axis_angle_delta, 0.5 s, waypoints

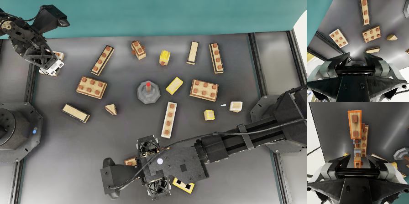R -125 -16 95, 0 -3 -100, 97 24 -1, 60. L 182 297 146, 2 -1 -100, -65 -76 -1, 50. Camera -120 -7 704, 29 -2 -96, -3 -100 1

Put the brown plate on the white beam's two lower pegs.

right position: 0.8 1.3 -6.5; rotation: 0.53 0.31 0.79 2.0; gripper: 6.1
left position: 0.0 0.0 0.0; rotation: 0.81 -0.56 -0.20 0.1; gripper: 5.0
